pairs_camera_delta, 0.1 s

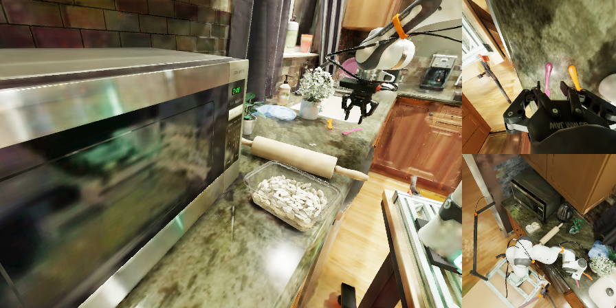R 529 -147 968, -5 87 49, -63 -41 66, 55. Camera 567, 7 -88 -46

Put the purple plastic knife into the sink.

position x=-6 y=+3 z=-2 rotation rx=-1.4 ry=+1.2 rz=+1.5 grip=-1
